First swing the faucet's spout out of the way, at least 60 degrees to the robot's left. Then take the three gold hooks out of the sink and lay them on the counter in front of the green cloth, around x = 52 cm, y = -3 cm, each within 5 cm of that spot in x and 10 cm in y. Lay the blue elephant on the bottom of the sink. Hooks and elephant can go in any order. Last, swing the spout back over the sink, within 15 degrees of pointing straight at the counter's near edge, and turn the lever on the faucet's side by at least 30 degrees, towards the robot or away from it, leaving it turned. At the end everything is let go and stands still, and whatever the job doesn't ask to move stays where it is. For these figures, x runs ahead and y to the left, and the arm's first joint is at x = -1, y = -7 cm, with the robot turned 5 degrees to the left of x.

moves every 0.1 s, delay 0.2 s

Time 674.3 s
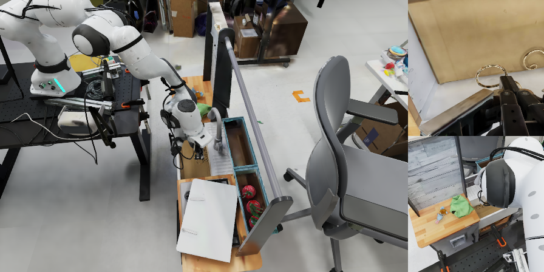C553 R497749405517598495505504600002e410609446

R474463521
R479473517
R484481512
R487488509
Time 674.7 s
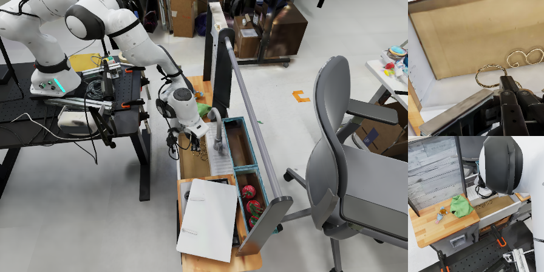C553 R492740409516599496504504600000e409597448

R490491508
R492492507
R494492507
R494493507
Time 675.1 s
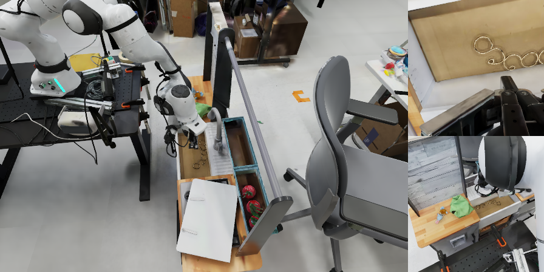C553 R491739410515599496504504600000e409594448

R494495506
R495498504
R497500502
R499502500
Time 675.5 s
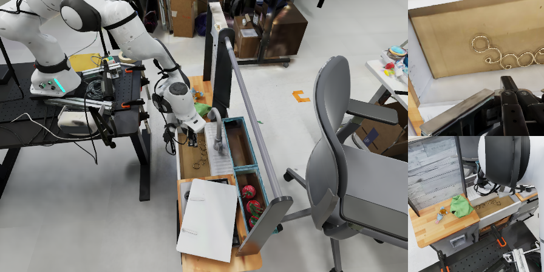C553 R489737411516599496501504600000e408591448

R501502499
R502502499
R502502499
R502502499
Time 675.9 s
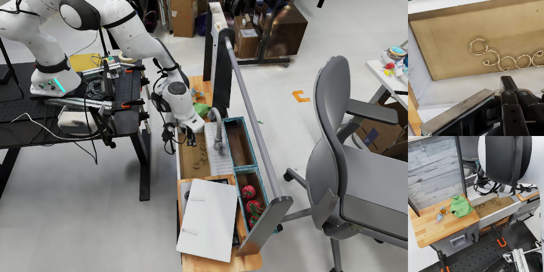C553 R489737412516599496502503600000e408590448

R502502499
R502502499
R502502499
R502502499
R502502499
R502502499
R502502499
R502502499
R502502499
R502502499
R502501499
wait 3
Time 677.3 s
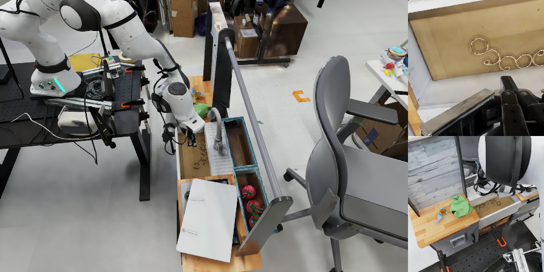C553 R489737411516599496502503600000e408591448

hold
hold
R499509496501503500518
R499517492501506500518
R499535484501512500516
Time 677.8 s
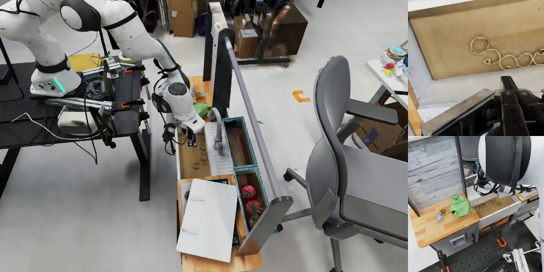C553 R489737411516599496502503600003e408593448

R500549477501517499507
R502555474500518499500
R503555473499518499500
R505544477498514499500
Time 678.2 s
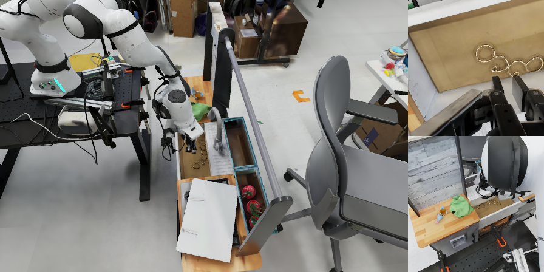C553 R488748407516599497514501599019e409600446

R507533482498511499500
R509518488498507499500
R508508492499505500500
R506502495499503500500
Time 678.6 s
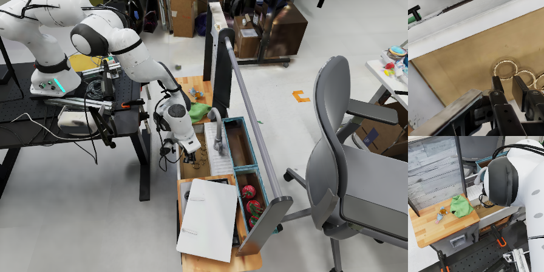C553 R488760402516599495525501597019e409612444

R504499496
R501499497
R499499498
R498500499
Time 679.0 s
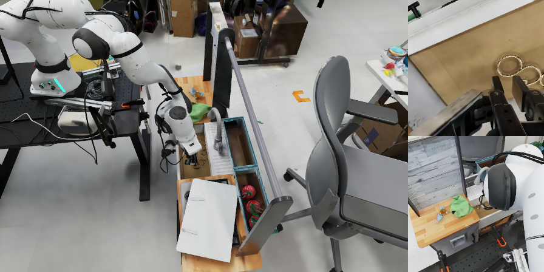C553 R490760401518598494527501596019e409615444

hold
hold
hold
hold
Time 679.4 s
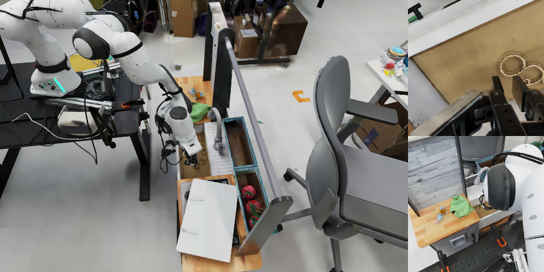C553 R489760400516598494528502596019e409615445

hold
hold
hold
hold
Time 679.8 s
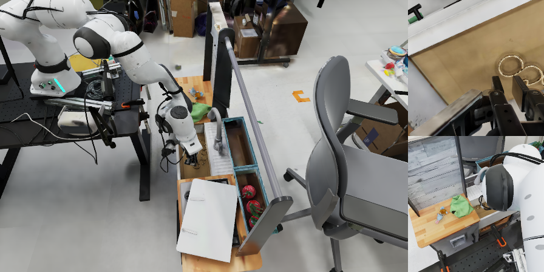C553 R489760401516599493528502596019e409616445

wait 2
R501509499
R501516499
R502518499
R503519498
R504517497
R505515496
R505513496
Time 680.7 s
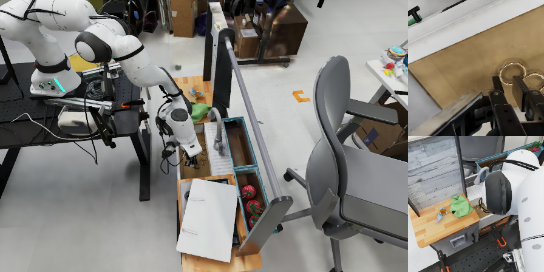C553 R489765401515599494528502596019e409621445

R505512496
R504511496
R504509496
R503507496
